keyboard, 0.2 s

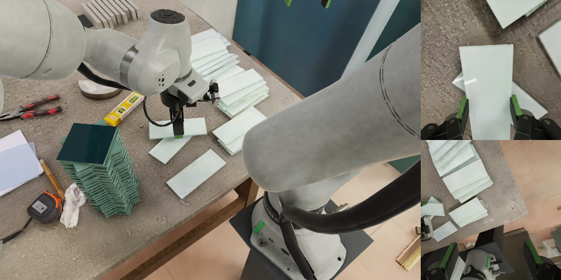R 227 388 684, -14 99 -7, 97 15 17, 91. L -89 676 546, -2 100 -1, 14 -1 -99, 60. Camera 710, 0 80 59, 100 -1 0

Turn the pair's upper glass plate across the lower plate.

L> a1 s4 e8 x40
